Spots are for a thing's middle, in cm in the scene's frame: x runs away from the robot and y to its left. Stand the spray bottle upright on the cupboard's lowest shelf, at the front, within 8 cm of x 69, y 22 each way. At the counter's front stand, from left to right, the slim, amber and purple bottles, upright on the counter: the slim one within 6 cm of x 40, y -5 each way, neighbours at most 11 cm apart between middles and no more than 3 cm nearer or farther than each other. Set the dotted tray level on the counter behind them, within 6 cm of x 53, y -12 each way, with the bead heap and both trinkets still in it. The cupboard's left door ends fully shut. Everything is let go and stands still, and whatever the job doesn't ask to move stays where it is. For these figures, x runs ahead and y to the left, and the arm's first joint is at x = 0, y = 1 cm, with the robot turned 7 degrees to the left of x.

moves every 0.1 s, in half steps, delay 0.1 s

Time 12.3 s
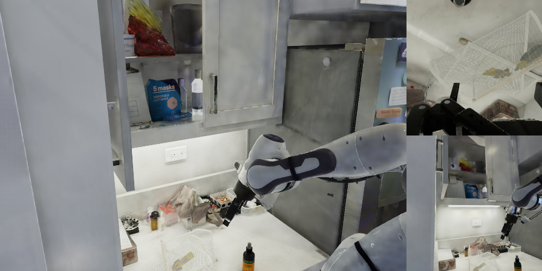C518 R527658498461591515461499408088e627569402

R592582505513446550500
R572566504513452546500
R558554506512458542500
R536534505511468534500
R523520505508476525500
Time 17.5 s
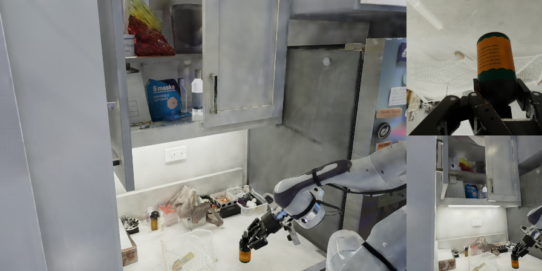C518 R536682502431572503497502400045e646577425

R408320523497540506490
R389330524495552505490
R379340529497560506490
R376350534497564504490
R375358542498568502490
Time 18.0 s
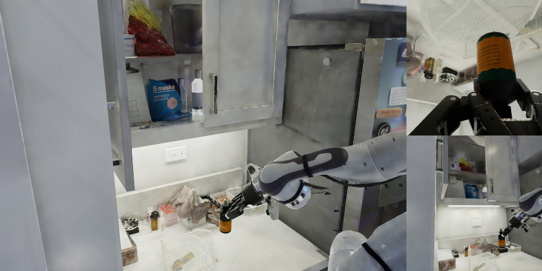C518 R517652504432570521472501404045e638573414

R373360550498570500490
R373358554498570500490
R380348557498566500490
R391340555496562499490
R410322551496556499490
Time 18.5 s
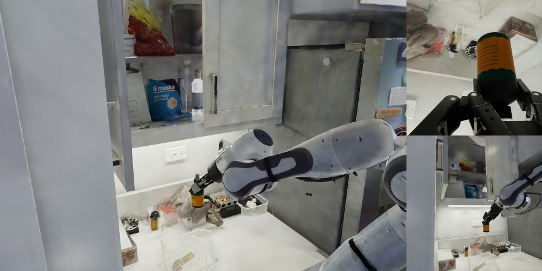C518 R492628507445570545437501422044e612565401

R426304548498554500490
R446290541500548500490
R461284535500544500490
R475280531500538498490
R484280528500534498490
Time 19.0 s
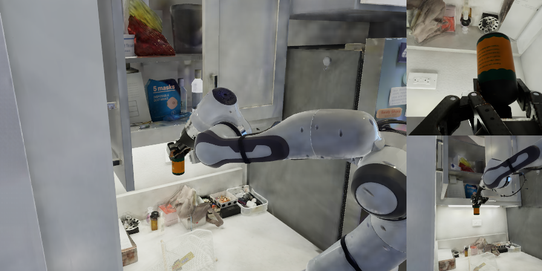C518 R477596510458571557419500442044e595564399

R487284534500530500490
R484288542500530500490
R471326577500526500490
R456360607500522502490
R446414636497518506490
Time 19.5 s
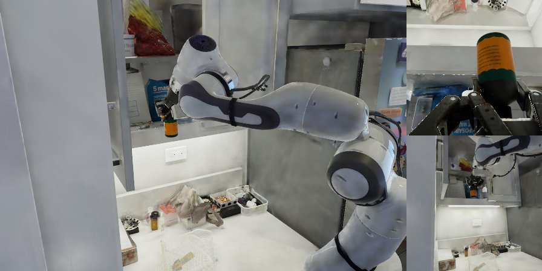C518 R472564513469571564412503453044e586563412

R443452655495514509490
R449480652495510509490
R454496635495508509490
R471506589495508507490
R489508549497510506490e480524554
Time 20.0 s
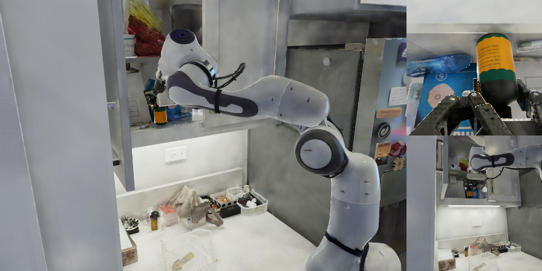C518 R460563537470571564411502455044e576567442

R507496519499510504490
R518498503502512502490
R524502501502512500490
R524508503502512500490
R524508503502512498490
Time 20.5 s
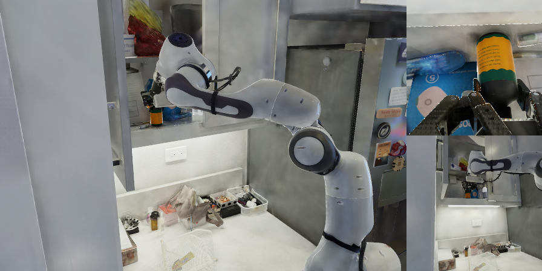C518 R457564541468571562411499455045e574570449

R524508503502512498490
R524508503502512498490
R524508503502512498490
R524508503502512498490
R524508503502512498490
R524508503502512498490
R524508503502512498490
R524506503502510498524
R524506503502510498524
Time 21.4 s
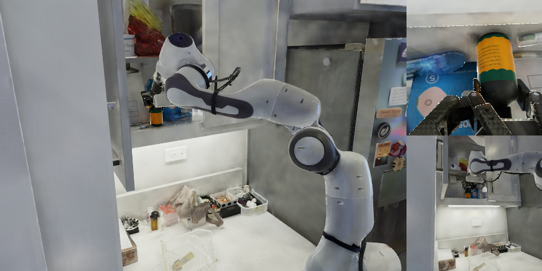C518 R457564541467571562411499455045e574570449

R524506503502510498524
R524498503504512499517
R533482485506510499520
R540474463506508499512
R549472424506506499519
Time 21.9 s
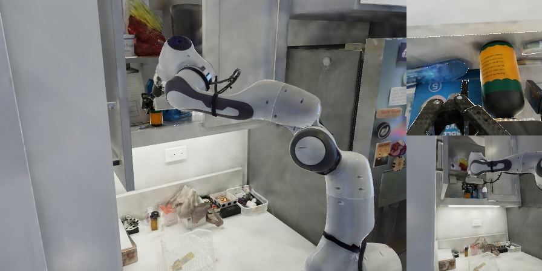C518 R458567541470572562410499457074e575569446

R556474391504504499510
R569480361506502499508
R577484344511500496500
R581492334516494498500
R583498332522488503500
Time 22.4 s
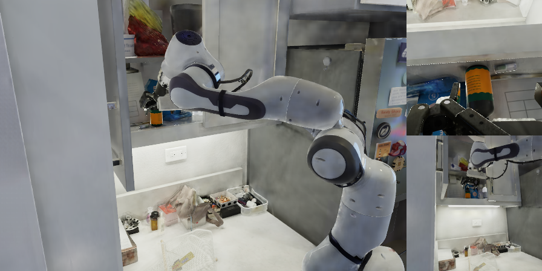C518 R463564518466573560411495455088e583563424

R576504329525476510500
R570508324526468514500
R565512321526462516500
R557516318526458518500
R551518315526456518500
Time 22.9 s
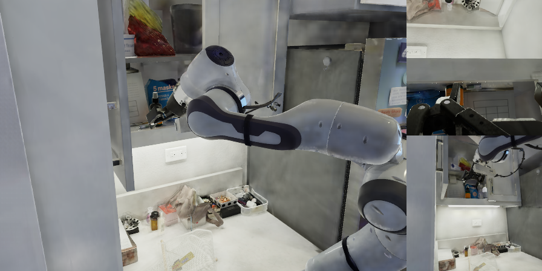C518 R471567487452563561420496441088e598568389

R547520315526454518500
R542520312524454518500
R536518311524452518500
R519518313522452517500
R503518312522454517500
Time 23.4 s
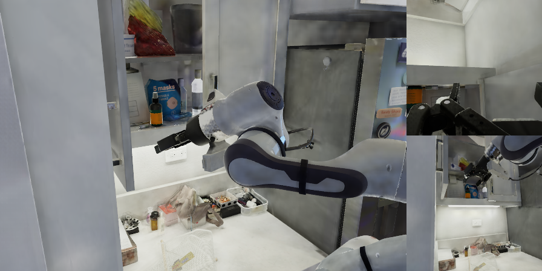C518 R477573454431549553438497422088e623580375

R473518324518458517500
R446518330516462514500
R432514357510468512500
R425508376507474509500
R434500401503478507500
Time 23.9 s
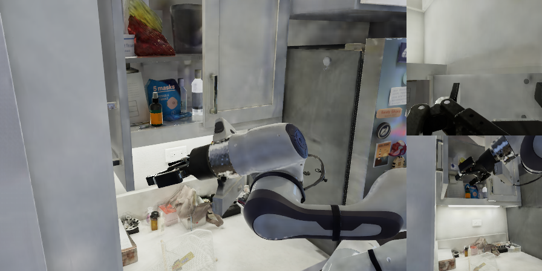C518 R472580425417537541456501410088e634586375

R443492419501480506500
R458482443499486504500
R470476457497488504500
R477472464497490504500
R479470465497492504500
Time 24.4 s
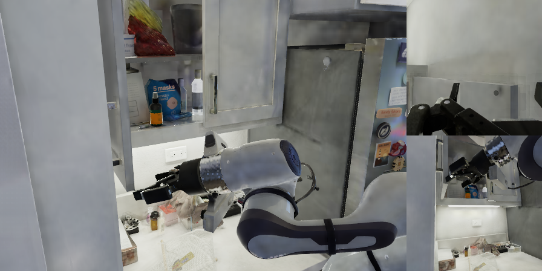C518 R466583418414535537461501408088e632584375

R481470465498492502500
R481470465500492502500
R483474467500492502500
R487482476498494500500
R492492487
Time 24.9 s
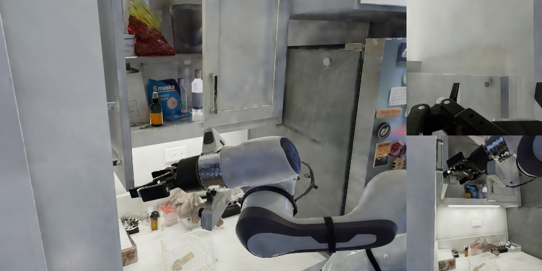C518 R464580415412533535463500407088e631583376

R497500493
R500504498
R504504501
R506504499
R506502501
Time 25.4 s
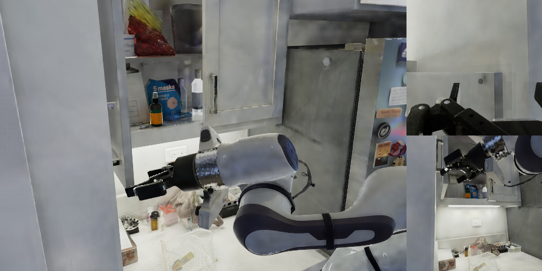C518 R463579413412534533464499407088e630582377

R506502501
R506502503
R505500505
R505500505
R506498503
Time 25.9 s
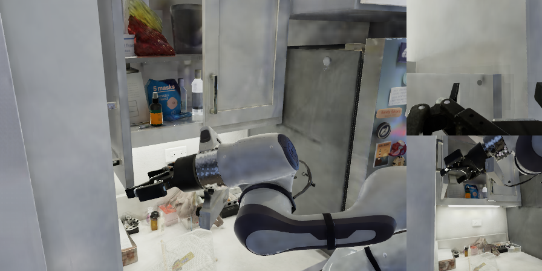C518 R463580413412535533465500406088e630582377

R504500501
R504500501
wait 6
R486502512
R471502522
R457500534
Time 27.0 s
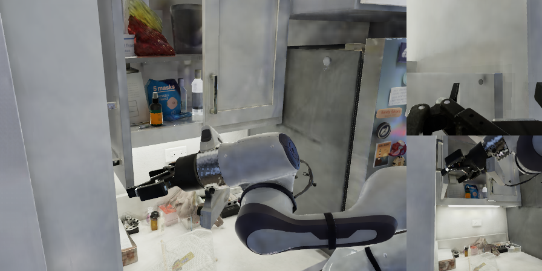C518 R463580414412535533464500407088e630582377

R443498544
R438492550
R436486549
R451484541
R464482537
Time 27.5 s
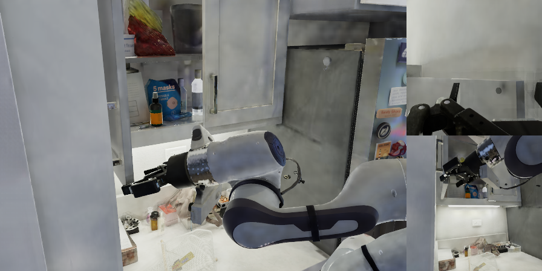C518 R458582421413536534463499407088e625578379

R483482530503498505500
R497482524505498505500
R509484522505500505500
R517486525503502505500
R532492529503502505500
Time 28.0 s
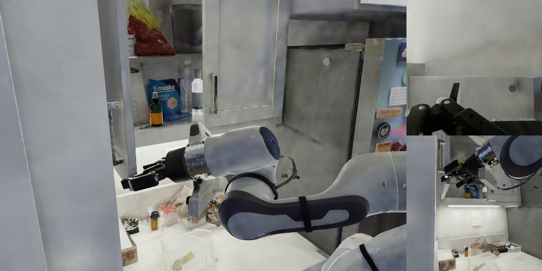C518 R458580426413536534463499407088e624576381

R546494533505504505500
R564496544506506503500
R577498554506508503500
R595498572506512503500
R607500584506514503500
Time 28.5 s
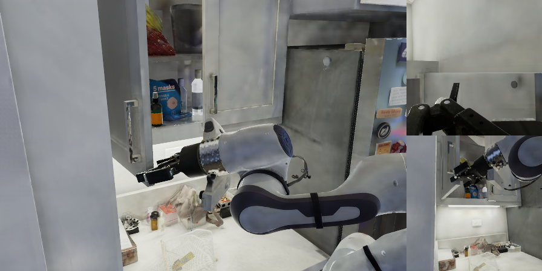C518 R467579433413534537461498408088e631579382

R617502600506516503500
R622504609506516503500
R619506614506516501500
R612506617506518501500
R604506620506522501500
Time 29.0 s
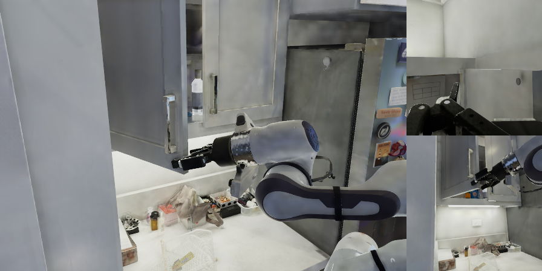C518 R487578452417532545452498412088e642587380

R597506623506526499500
R590504632506530499500
R584502642506536499500
R575502652507538497500e432484454
R566500659508540497500
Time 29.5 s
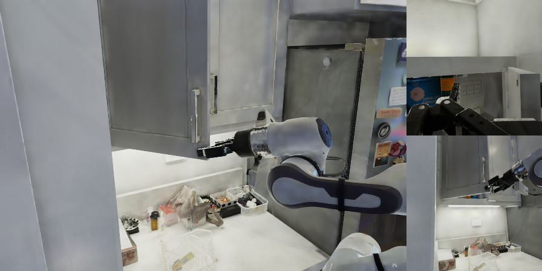C518 R504579475424531557439497421088e643591377

R553498665508540497500
R538496671508538499500
R519494677506536499500
R502488680506536499500
R484486678508534499500
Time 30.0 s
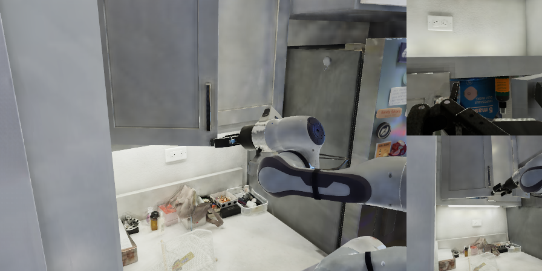C518 R515581501439530574423498437088e628585372

R472484676508534499500
R462486662506530501500
R454486649506526503500
R453484629503520505500
R454484610505518505500
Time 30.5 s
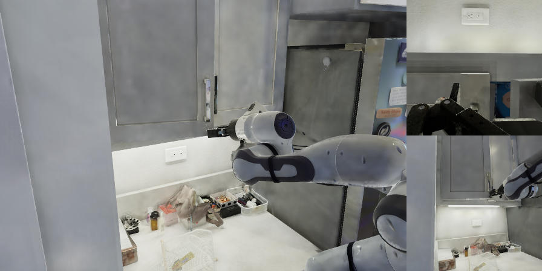C518 R514581528456529585411501453088e602572380

R457482589505514505500
R461482573505510505500
R468482554505506505500
R472482542503504505500
R475484535503502505500
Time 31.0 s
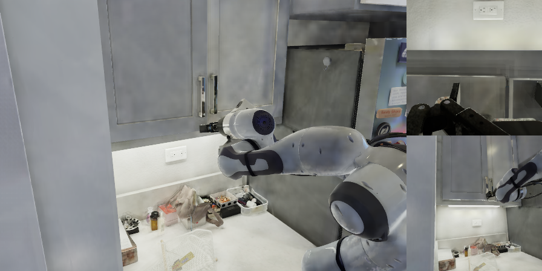C518 R510581540463528589408501461088e586569387

R477486531503502505500
R477488531503502505500
R477488531503502505500
R478488529503502505500
R478488529504502503500
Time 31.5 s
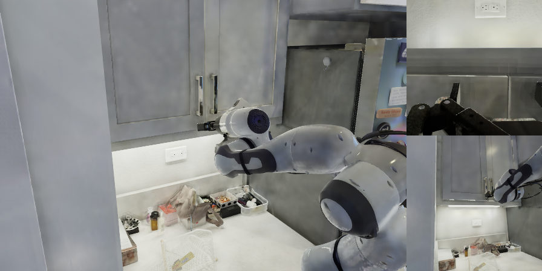C518 R509581544465528589407501463088e583569390

R480488525
R483488522
R483488518
R486488516
R486490514
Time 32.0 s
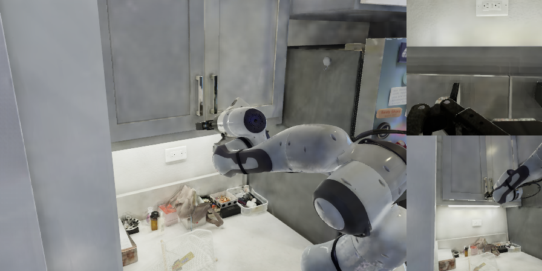C518 R507580545466528590407501464088e580569391

R490492511
R493496505
R493496505
R504506488
R515516470
R534548446498498502500
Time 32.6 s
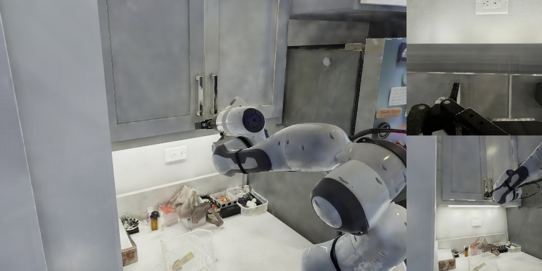C518 R507580546466527590407501464088e580569391

R554580423492498499500
R566626437481498493487
R571658458471498488487
R569680486464496483480
R564694505458496480490
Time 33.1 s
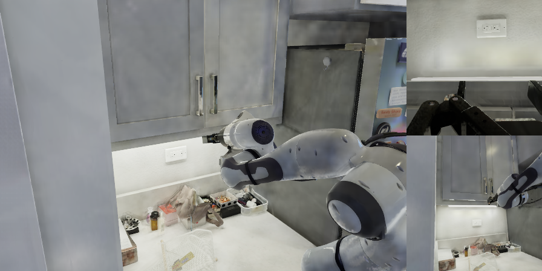C518 R514596541466535587407499464075e586568389

R554698516457492478481
R545700521455490477490
R541700522453490477481
R539700524453488479490
R536698528455482475482
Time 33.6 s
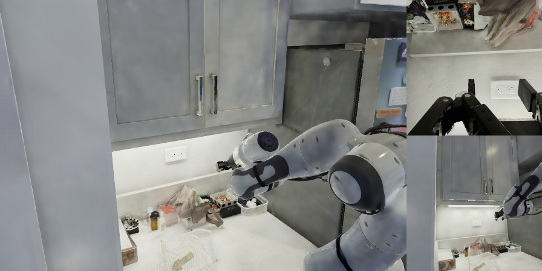C518 R525630546471560574407500463051e591564403

R532694533455476473490
R524686546458464468484
R518678557461454464493
R507652566469444463491
R496630568475436464500
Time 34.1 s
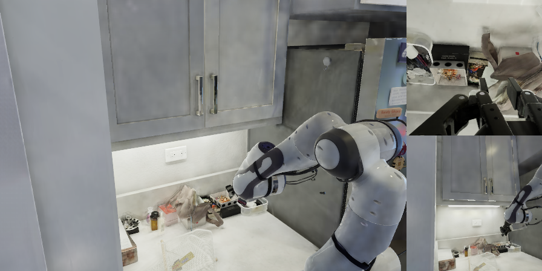C518 R534663555475581552414506449030e592562428

R484598566483430467500
R479574564486426470500
R477558559488424472500
R479550560490424472500
R485548560492424473500
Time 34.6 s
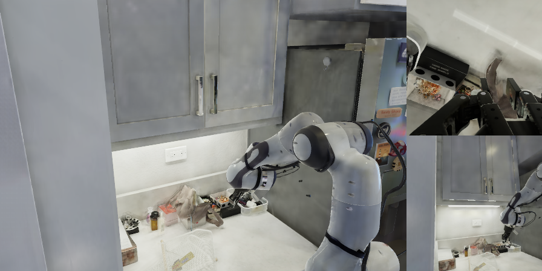C518 R535679568476591535444517419028e587568451

R487550561492424473500
R487550563492422471500
R482546566492422471500
R473538573492422471500
R466528578490422472500
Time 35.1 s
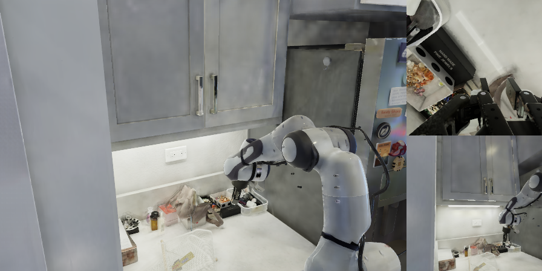C518 R535687581481596522489520403028e584576466

R460520583490424472500
R457514589492424473500
R456510580491432476500
R457510573493440479500
R460510553492452485500
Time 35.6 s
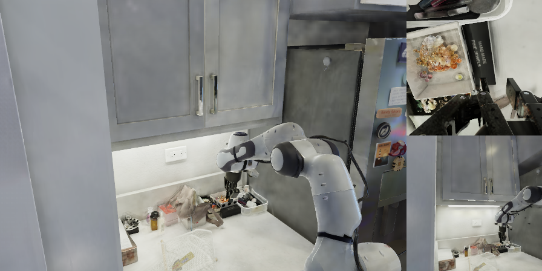C518 R533689597490599513533516407028e580590481

R462510539494462487500
R465508517495472491500
R467504503495480495500
R469502489494486497500
R470498483494488497500
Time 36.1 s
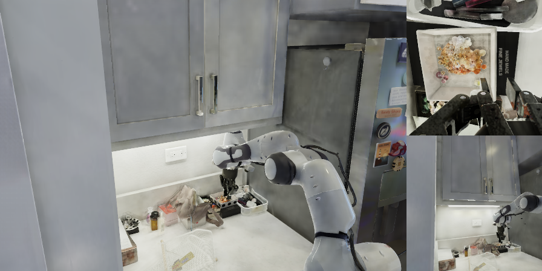C518 R531690606494599511547513413028e578601488

R471498480494488497500
R471500478494488497500
R475500480496490497500
R482502487498494498500
R493502493
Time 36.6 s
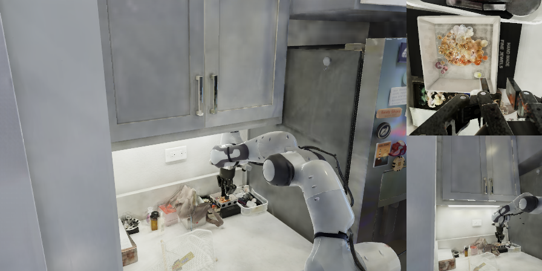C518 R528690604494599509551511415028e576602488

R504502499
R508500501
R506500501
hold
hold
